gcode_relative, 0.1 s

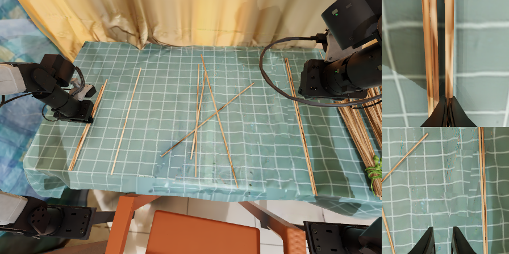R 312 -238 222, 45 -2 -89, -4 -100 1, 17. L 315 392 19, 7 -1 -100, -3 -100 1, 3. Camera 52 1 542, 43 5 -90, 6 -100 -3

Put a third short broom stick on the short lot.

T1 G91 G1 X0.0 Y0.0 Z0.0 A0.0 B0.0 C0.0 S17.8
T2 G91 G1 X0.0 Y0.0 Z0.0 A0.0 B0.0 C0.0 S18.3
